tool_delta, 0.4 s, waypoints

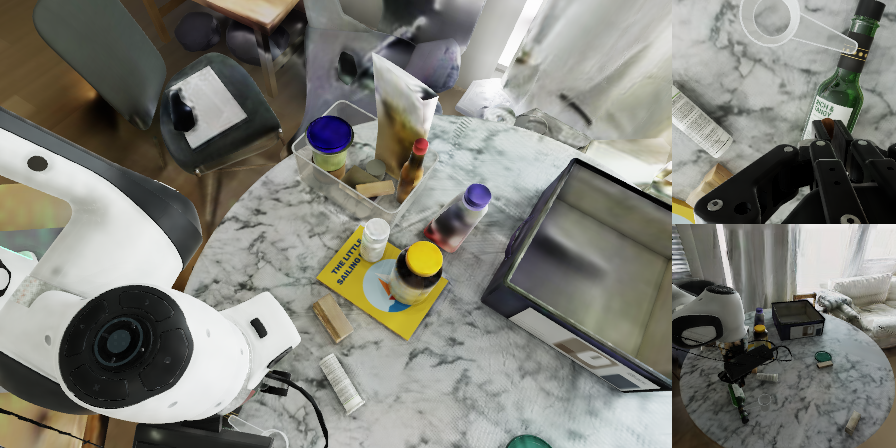R -118 564 37, 0 100 -1, -99 1 15, 11. Camera 661, 0 89 45, 100 0 0

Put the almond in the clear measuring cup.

R550474512499499508489
